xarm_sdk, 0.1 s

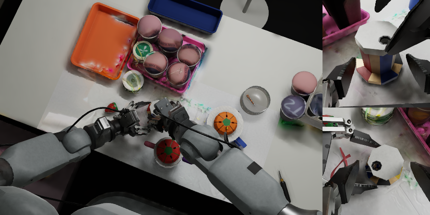R 368 137 76, 31 47 -83, 83 -56 -1, 70. L 362 151 26, 64 -56 -52, -65 -76 1, 67. Camera 141 41 1317, 19 7 -98, 36 -93 0
right.set_servo_cartesian([368.4, 137.3, 75.6, -179.4, -33.8, 55.7])
right.set_gripper_position(591)
left.set_servo_cartesian([362.2, 151.0, 25.6, 178.8, -58.4, -39.4])
left.set_gripper_position(571)

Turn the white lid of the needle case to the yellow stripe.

right.set_servo_cartesian([371.4, 140.2, 69.8, -179.7, -33.9, 55.9])
left.set_servo_cartesian([366.1, 148.2, 21.3, 178.9, -58.3, -39.6])
left.set_gripper_position(575)
